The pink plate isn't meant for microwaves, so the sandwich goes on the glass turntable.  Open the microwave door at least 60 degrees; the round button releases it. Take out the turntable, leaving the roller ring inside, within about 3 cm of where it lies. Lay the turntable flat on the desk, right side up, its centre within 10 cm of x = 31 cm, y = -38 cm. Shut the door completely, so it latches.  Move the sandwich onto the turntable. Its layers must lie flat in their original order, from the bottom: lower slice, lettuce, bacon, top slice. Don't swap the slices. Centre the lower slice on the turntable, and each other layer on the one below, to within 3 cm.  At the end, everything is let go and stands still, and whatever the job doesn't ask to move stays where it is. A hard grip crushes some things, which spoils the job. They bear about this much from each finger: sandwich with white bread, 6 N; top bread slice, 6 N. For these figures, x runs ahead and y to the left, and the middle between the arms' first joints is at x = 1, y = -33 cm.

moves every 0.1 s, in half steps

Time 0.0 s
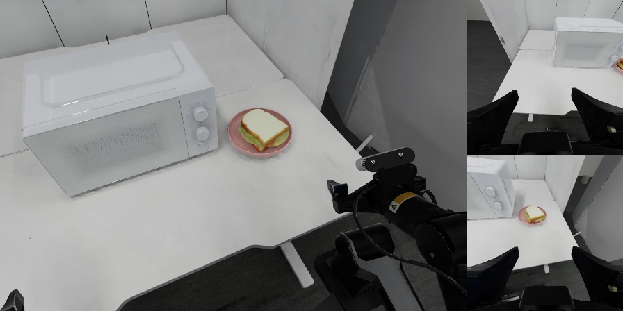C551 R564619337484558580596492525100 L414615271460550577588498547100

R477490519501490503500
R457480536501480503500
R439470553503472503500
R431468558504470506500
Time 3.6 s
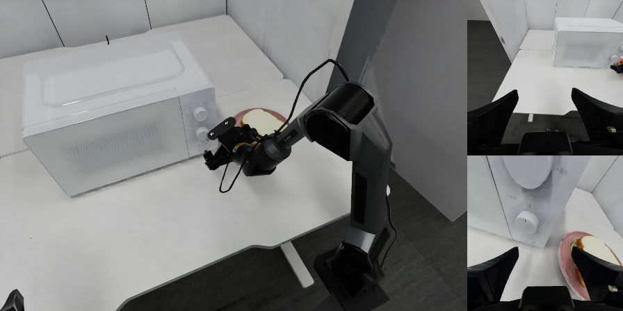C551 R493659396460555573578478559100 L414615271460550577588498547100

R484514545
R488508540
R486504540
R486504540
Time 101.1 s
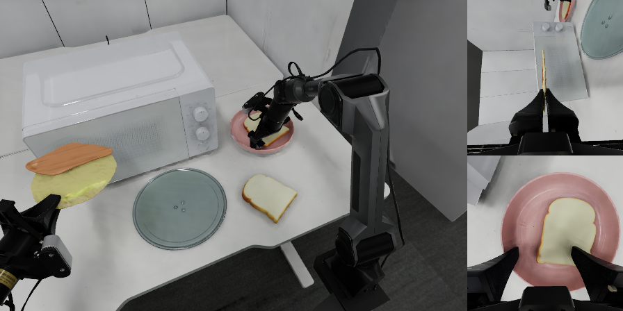C551 R525673414482596520566497575099 L422619320515514598497599486003

R488498482
R488498482
R487498479
R488500478
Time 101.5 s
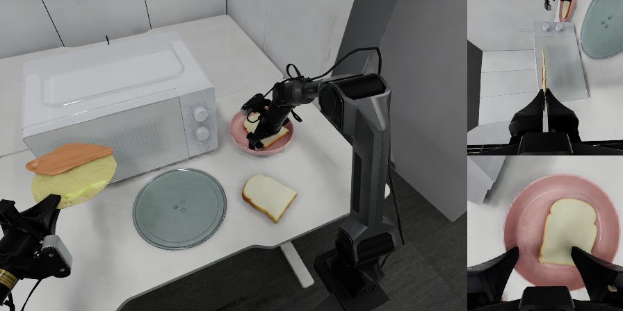C551 R524672412482596521567496575099 L422619320515514598497599486003

R491500481
R493500486
R493500491
R493502491
R493500491
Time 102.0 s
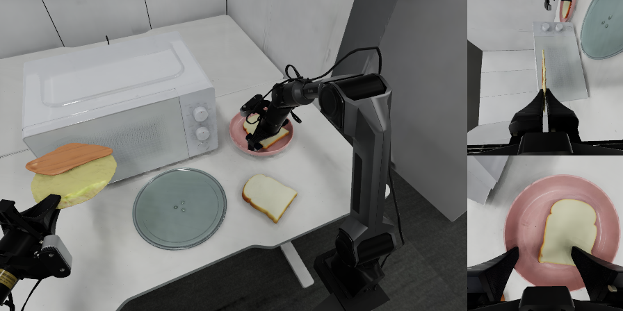C551 R523672412482596521567496575099 L422619320515514598497599486003

R495500491
R495500491
R498502495
hold
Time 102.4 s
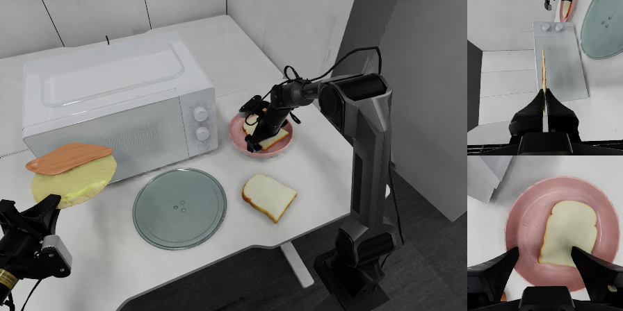C551 R523672411482596521566496575099 L422619320515514598497599486003

hold
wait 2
R511494526493506506500
R521488550486514514500
R528484570482518518500
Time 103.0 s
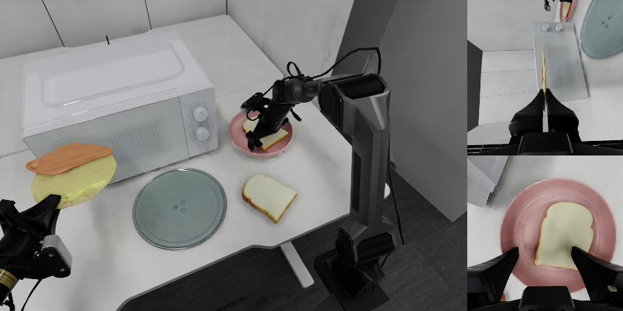C551 R523672413480596519567499574099 L422619320515514598497599486003

R532482576480522522500
R523492566483518521500
R517502554483514519500
R508516533488508513500
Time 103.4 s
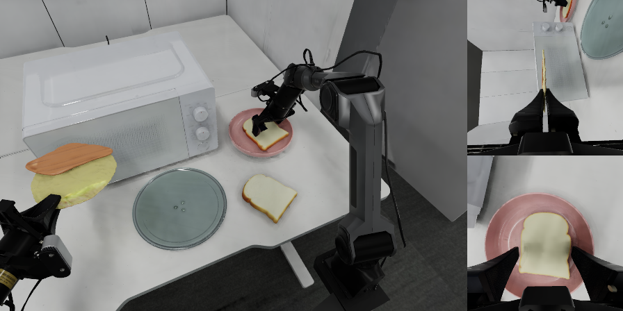C551 R528672425472595512575514565099 L422619320515514598497599486003

R503524519493504508500
R492520503498502506500
R486512497
R479504494
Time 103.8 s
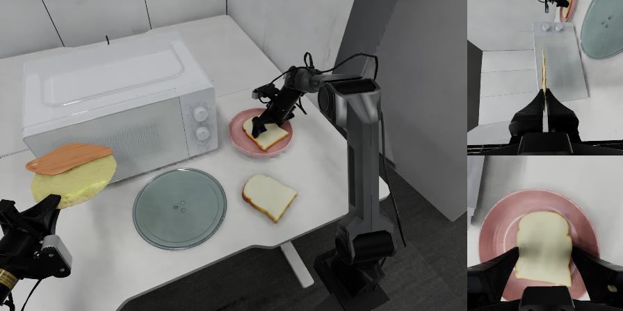C551 R528675425470595510576517563099 L422619320515514598497599486003

R475502488
R474490489
R478484491
R483472504
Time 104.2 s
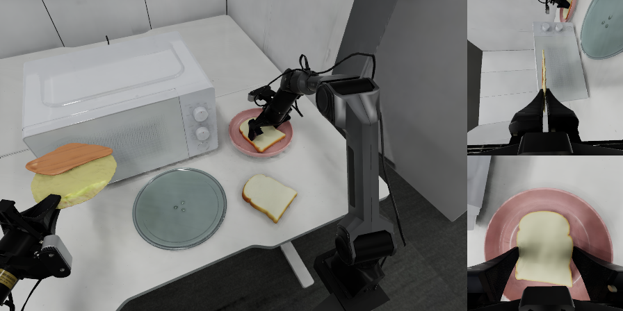C551 R525675423470595510575517564099 L422619320515514598497599486003

R488464514502502501500
R478470528506502496500
R470478535510502491500
R468490536511500489500
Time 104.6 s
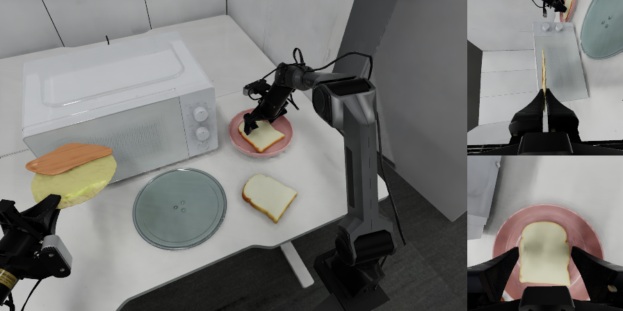C551 R521671426473595513576513564099 L422619320515514598497599486003

R479498526507500492500
R484502524505502493500
R486500523504502495500
R486498524506502496500
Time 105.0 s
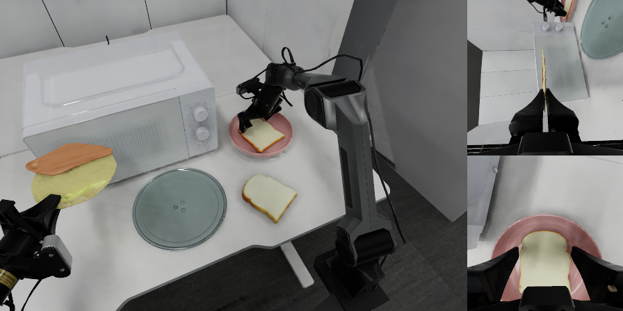C551 R518672429476596516576508564099 L422619320515514598497599486003

R485498520504500495500
R486498518504500495500
R486498518504500495500
R489498517504502495500
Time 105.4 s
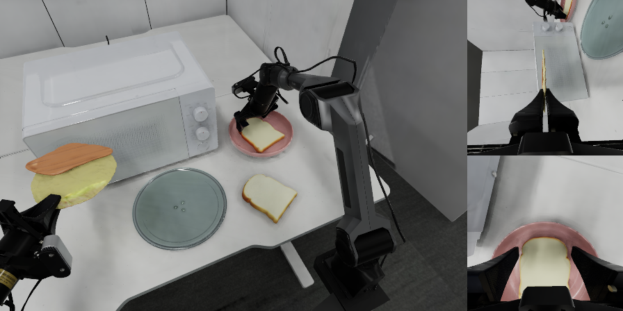C551 R515672431480596519576504565099 L422619320515514598497599486003

R492498514
R496498509
R499498508
R500498506
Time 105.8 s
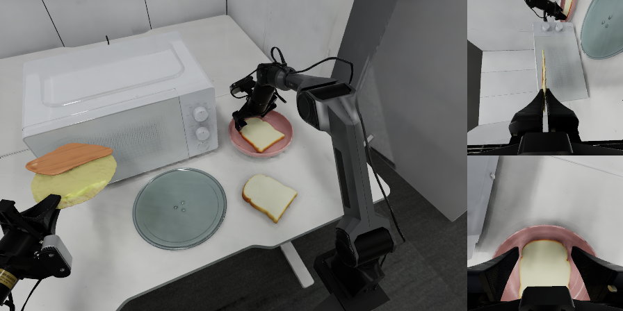C551 R515672432481596519577502564099 L422619320515514598497599486003

R500496506
R500496506
R500498504
hold
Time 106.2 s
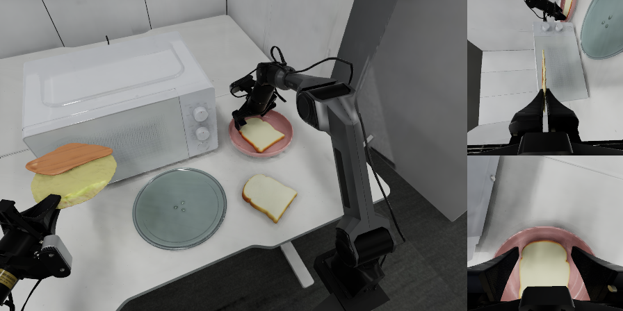C551 R515672433481596520577502564099 L422619320515514598497599486003

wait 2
R500508500500496500500
R498514499500492500500
R497518497500490500500
R499518497502492501500
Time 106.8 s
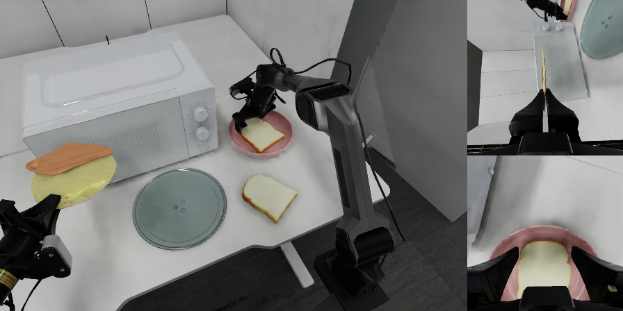C551 R515674432481596518575502567099 L422619320515514598497599486003

R498518499
R499520497
R500520496
R500516496
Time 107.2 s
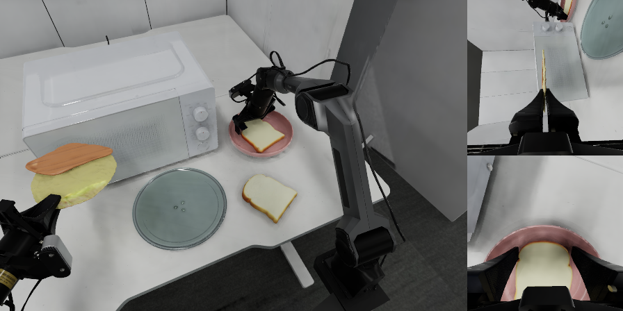C551 R514676432481596519574501568099 L422619320515514598497599486003

R499510497
R501508498
R501506498
R499506497
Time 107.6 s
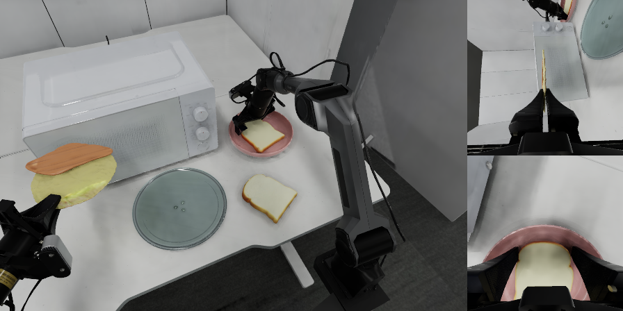C551 R514676432480596519574502568099 L422619320515514598497599486003

R501506498
R503504499
hold
hold
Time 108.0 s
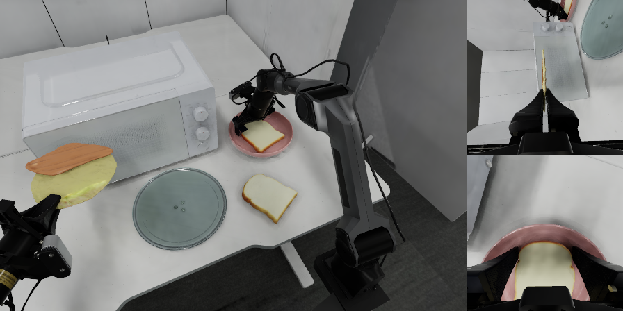C551 R514677432480596519574502568099 L422619320515514598497599486003

hold
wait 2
R500500500500500500489
R500498500500500500489
R500500500500500500494
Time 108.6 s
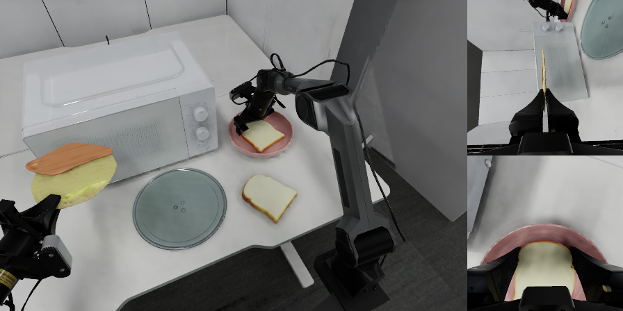C551 R514677432480596519574502568090 L422619320515514598497599486003

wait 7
R500486500
R500474500
R501458498
R502444496
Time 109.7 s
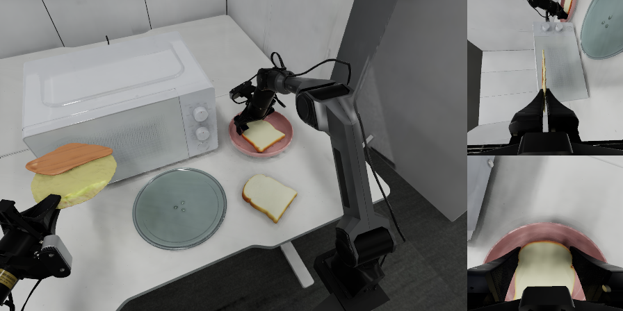C551 R514676431480596518573503568090 L422619320515514598497599486003

R504428495
R505420493
R504438495
R504460500
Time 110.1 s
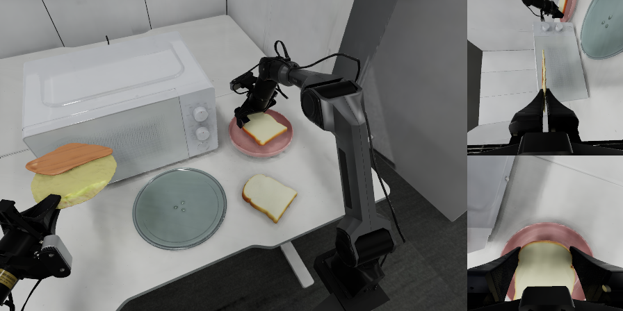C551 R515666430479596518573503568090 L422619320515514598497599486003

R503478503
R503486503
R502486505
R502488505
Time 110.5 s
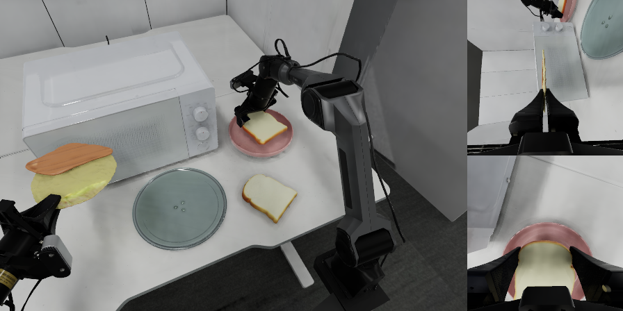C551 R515665430479596518573503568090 L422619320515514598497599486003

R501490503
R501494503
hold
hold
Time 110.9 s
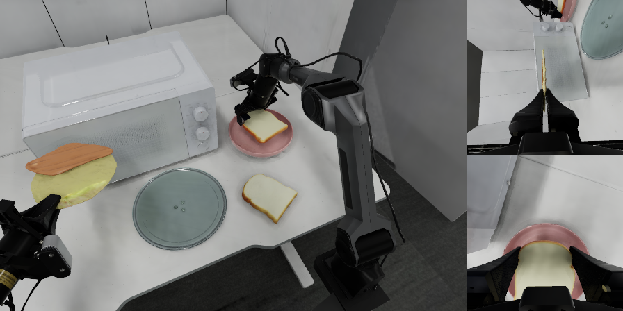C551 R515664430479596519574503568090 L422619320515514598497599486003

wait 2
R504494484
R509488467
R513486453
R513488447
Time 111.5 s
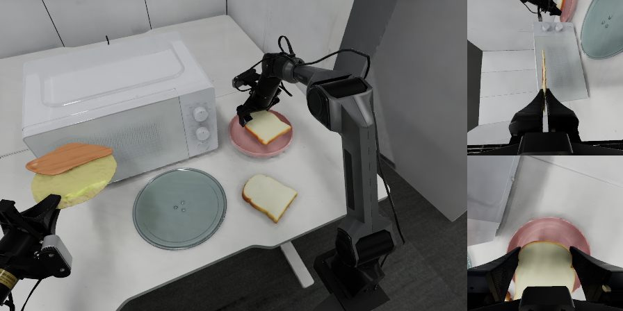C551 R517661425480596518574503567090 L422619320515514598497599486003

R512494434500498500500
R510498422500496500500
R505502414502494501500
R498504410502492501500
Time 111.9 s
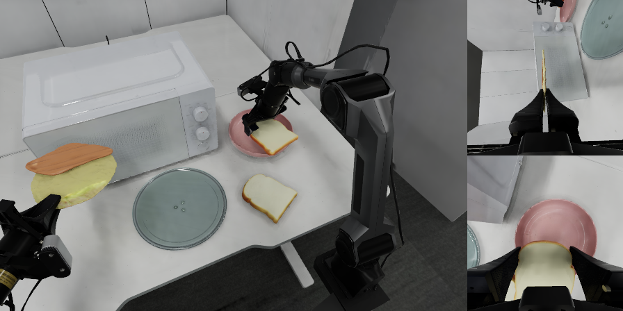C551 R521659413480596518574502568090 L422619320515514598497599486003

R491504438502492501500
R482506439502492501500
R475506429502494501500
R479508442
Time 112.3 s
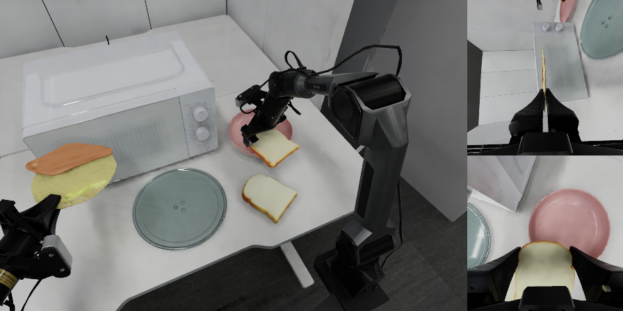C551 R518659402480596518571502570090 L422619320515514598497599486003

R471508438499496502500
R465510434500494500500
R470510442
R460510440500494500500
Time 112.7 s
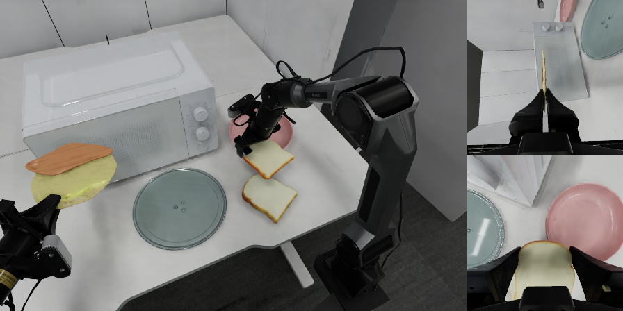C551 R514659393479596518569502572090 L422619320515514598497599486003

R452512437
R461510447502496501500
R453512446500494500500
R444512447500492500500
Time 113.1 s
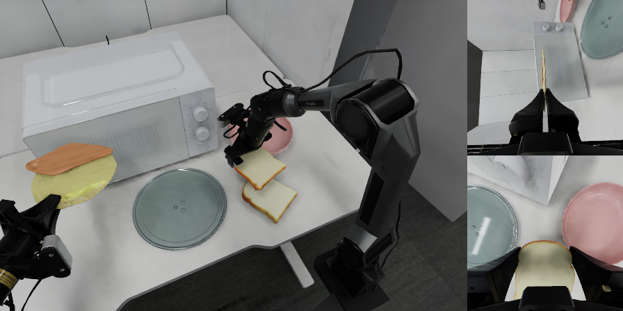C551 R507660385479596518568501574090 L422619320515514598497599486003

R453512457
R443514459
R437518459500494500500
R445518466
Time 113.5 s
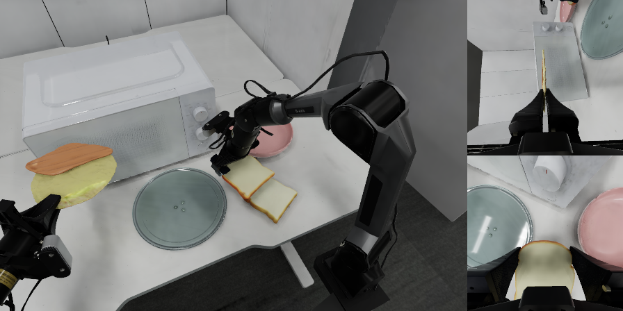C551 R498661379478596517566501575090 L422619320515514598497599486003

R434516471500492500500
R425514471500492500500
R434514475500494500500
R432516470498494499500
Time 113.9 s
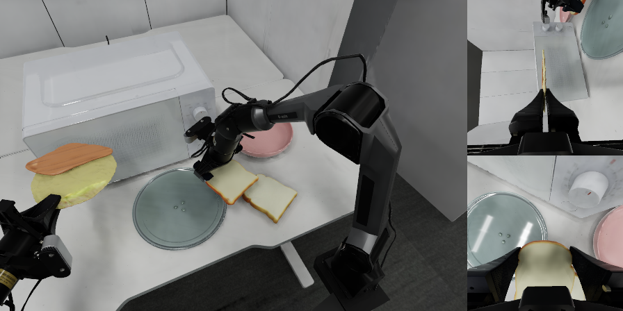C551 R488661375477596518563501577090 L422619320515514598497599486003

R429518467499492497500
R439518470499492497500
R436518467499492497500
R432518466499492497500
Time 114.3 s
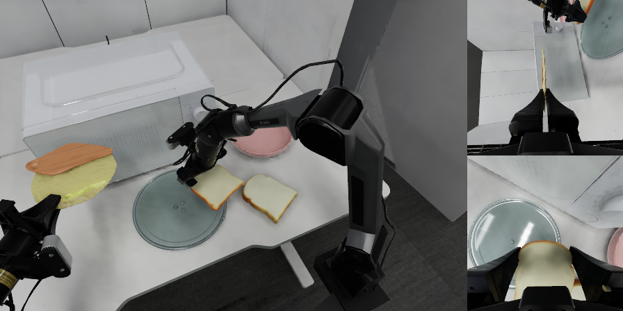C551 R478663372477596517561501579090 L422619320515514598497599486003

R441516469499494497500
R436518465499494497500
R432518466499492497500
R441518469499494497500
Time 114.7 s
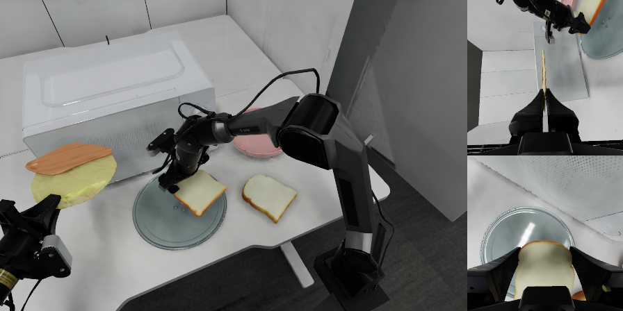C551 R465664367476596516558501581090 L422619320515514598497599486003

R446522469499494497500
R455526473499494497500
R462526478499494497500
R475532481
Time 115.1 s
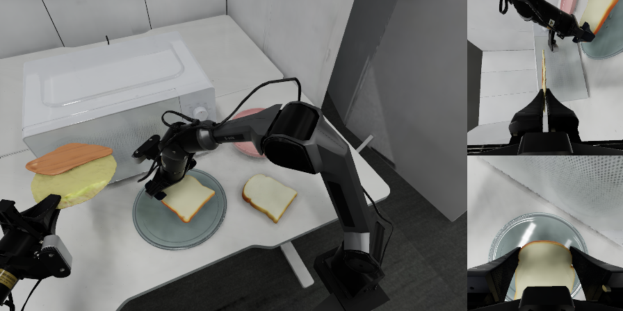C551 R458667364476596516556501583090 L422619320515514598497599486003

R484534487
R487536488
R489532491
R489528491
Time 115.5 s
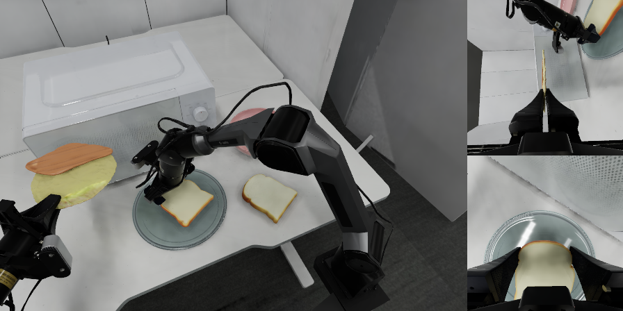C551 R457671363477596515556500583090 L422619320515514598497599486003

R490526492
R492526493
R495528491
R497526490
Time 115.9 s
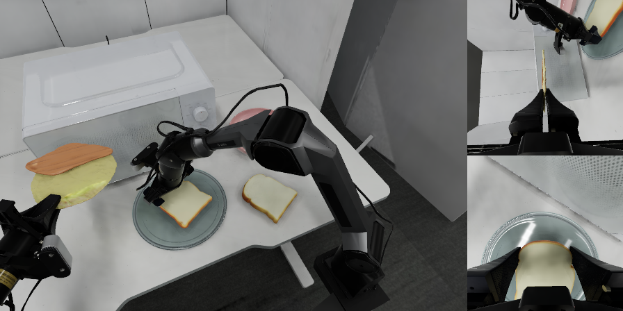C551 R456673364476596516556500583090 L422619320515514598497599486003

R497522490
R500518489
R500516489
R500516489
R500516489
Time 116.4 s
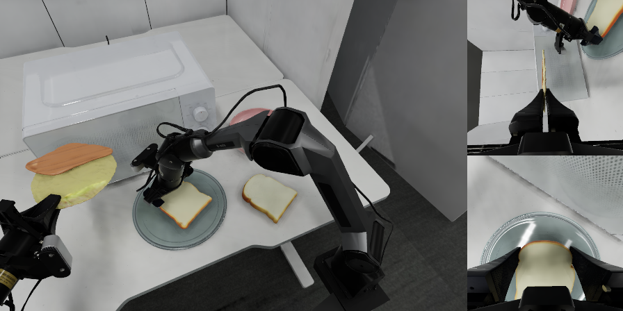C551 R456674364476596516556500583090 L422619320515514598497599486003

R502514490
R503510493
R502504496
hold
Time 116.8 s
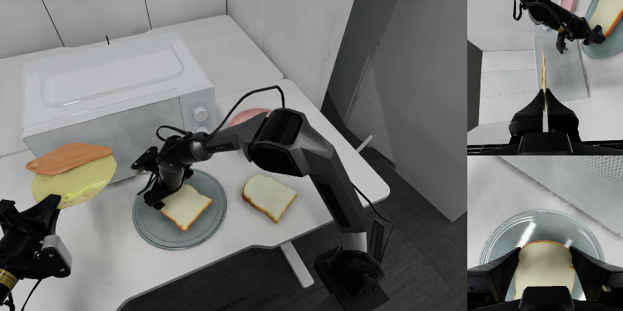C551 R456675363476596515555500583090 L422619320515514598497599486003

hold
hold
R500500500500500500510
R500500500500500500510 L502500501
R502494501500500500506
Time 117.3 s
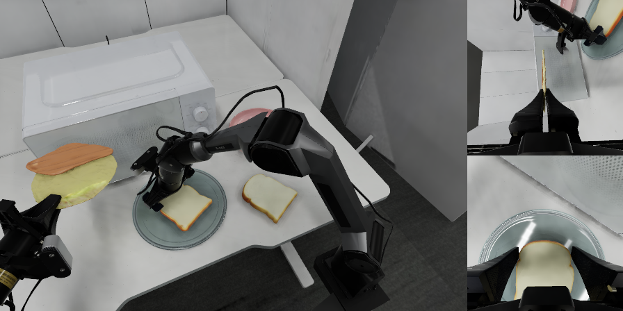C551 R456675362476596515555500583099 L422619320515514598497599486003

R500490500 L502500501
R502468501 L499500502
R504446502 L499502502
R524430505496490500500 L506508502497502501498
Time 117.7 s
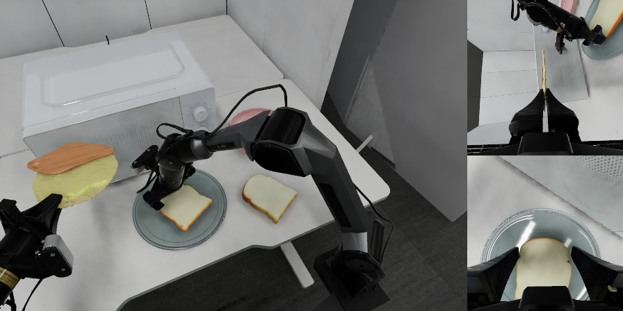C551 R457672362478596515555500584099 L423619320515514598497599486003

R539420510494480504500 L513512505497504501498
R534440507493482506500 L513512505
R547448511490482504500 L519522508496508498498
R556448510488480504500 L526532511496512498498
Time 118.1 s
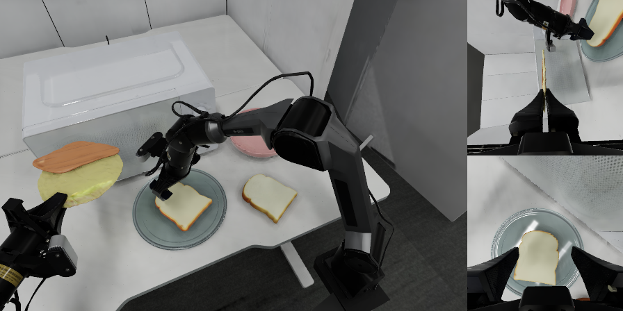C551 R462662364474596509545504589099 L425620321518514597495599486003

R551454508490482503500 L527530509496512498498
R553448509490480504500 L533524509499514497498
R555444508490478504500 L539526511499516497498
R548452505490480504500 L533520509499514497498
